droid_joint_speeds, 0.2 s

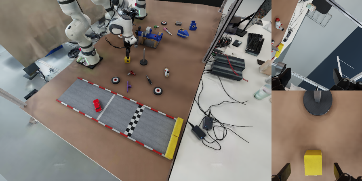R joints 12 -4 17 -162 3 158 3, 319 -346 77, -1 0 -100, 41 -91 0, 88. L joints -64 28 -24 -120 122 92 91, 284 -115 301, 92 -37 11, 12 55 83, 87. Camera 846 -1128 869, -28 48 -83, 87 49 -2

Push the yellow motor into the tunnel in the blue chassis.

[0.00, 0.00, 0.00, 0.00, 0.00, 0.00, 0.00, 0.00, 0.00, 0.00, 0.00, 0.00, 0.00, 0.00, 0.00, 0.00]
